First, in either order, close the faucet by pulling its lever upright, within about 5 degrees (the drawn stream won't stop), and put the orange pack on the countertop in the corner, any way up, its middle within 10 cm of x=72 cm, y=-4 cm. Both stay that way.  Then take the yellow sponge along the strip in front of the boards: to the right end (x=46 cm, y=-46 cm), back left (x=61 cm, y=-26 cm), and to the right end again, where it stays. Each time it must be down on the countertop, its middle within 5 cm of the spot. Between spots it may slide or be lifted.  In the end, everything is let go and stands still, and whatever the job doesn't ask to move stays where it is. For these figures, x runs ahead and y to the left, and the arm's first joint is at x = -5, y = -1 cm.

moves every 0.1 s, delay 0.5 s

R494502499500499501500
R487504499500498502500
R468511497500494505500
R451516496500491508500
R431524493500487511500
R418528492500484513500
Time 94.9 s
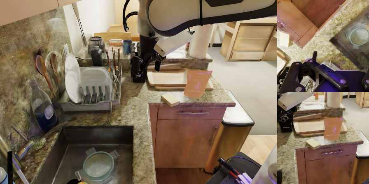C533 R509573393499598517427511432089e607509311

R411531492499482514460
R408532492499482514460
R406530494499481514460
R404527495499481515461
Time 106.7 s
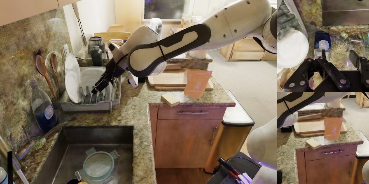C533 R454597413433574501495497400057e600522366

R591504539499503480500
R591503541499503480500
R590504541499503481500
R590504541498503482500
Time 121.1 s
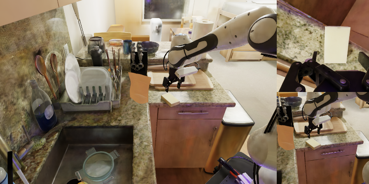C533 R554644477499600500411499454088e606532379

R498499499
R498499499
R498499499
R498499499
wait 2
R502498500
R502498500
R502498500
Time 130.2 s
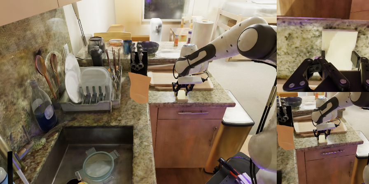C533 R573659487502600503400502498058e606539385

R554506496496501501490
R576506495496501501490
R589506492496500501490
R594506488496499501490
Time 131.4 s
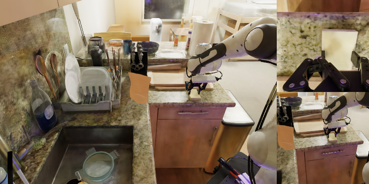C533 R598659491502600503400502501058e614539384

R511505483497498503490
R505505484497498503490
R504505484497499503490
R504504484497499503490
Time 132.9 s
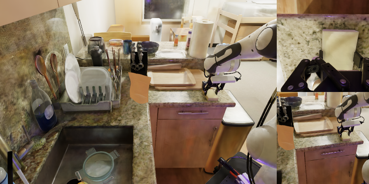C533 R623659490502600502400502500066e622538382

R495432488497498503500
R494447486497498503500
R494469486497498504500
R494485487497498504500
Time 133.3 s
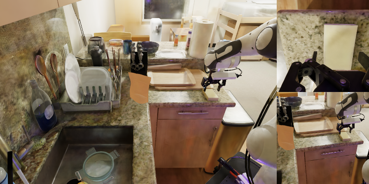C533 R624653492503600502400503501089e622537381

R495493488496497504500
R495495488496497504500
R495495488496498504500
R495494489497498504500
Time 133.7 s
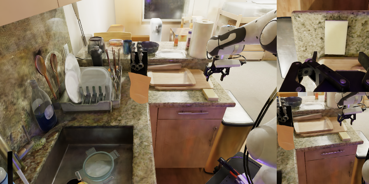C533 R624634493504600503400504501089e620532377

R495494490497498504500
R495494490497498504500
R495494490497498504500
R495494490497498504500
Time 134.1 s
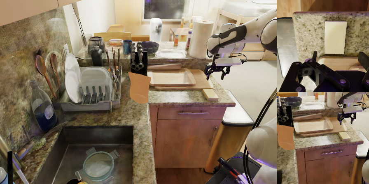C533 R624633492504600503400504501089e619531376

R495494490497498504500
R496494491498498503500
R498494493499499502500
R500495495
R501497496
R501498496
R501498496
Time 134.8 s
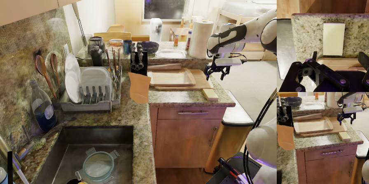C533 R623633491502600501400502500089e619531376

R501498496
R501498496
R501498496
R501499497
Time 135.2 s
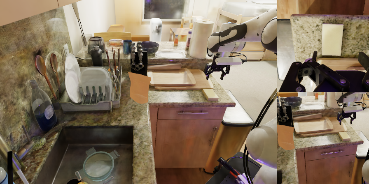C533 R623632491501600501400501500089e619530375

R500500497
R499501497
R499501497
R499501497
R499501497
R499501497
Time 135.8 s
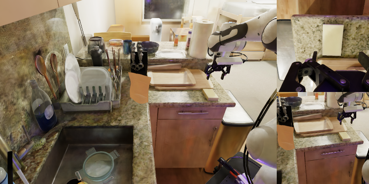C533 R623631490500600500400500500089e619530375

R500501497
R500501498
hold
hold
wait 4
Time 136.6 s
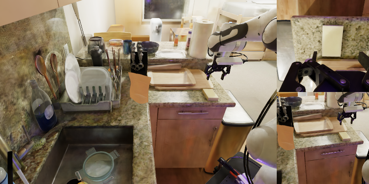C533 R623632490500600500400500499089e619530375

done
